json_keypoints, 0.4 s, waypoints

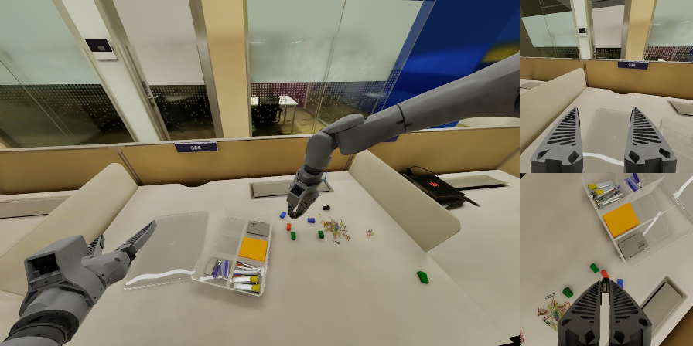R 429 -116 116, 3 10 -99, 65 75 9, 18. L 285 411 234, 86 32 -39, 35 -94 0, 119. Base. Camera 56 27 631, 78 0 -62, 0 -100 0
{"right": {"points": [426.0, -128.2, 235.1, 417.1, -130.7, 114.0, 441.8, -102.1, 117.5]}, "left": {"points": [181.9, 371.6, 281.1, 309.6, 345.5, 233.7, 260.6, 475.7, 234.1]}, "base": [0.0, 0.0, 0.000]}

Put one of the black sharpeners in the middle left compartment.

{"right": {"points": [378.9, 7.1, 232.6, 376.7, 13.7, 112.2, 387.8, 35.6, 115.7]}, "left": {"points": [181.9, 371.6, 281.2, 309.6, 345.4, 233.8, 260.7, 475.6, 234.1]}, "base": [-0.2, 0.2, 0.000]}
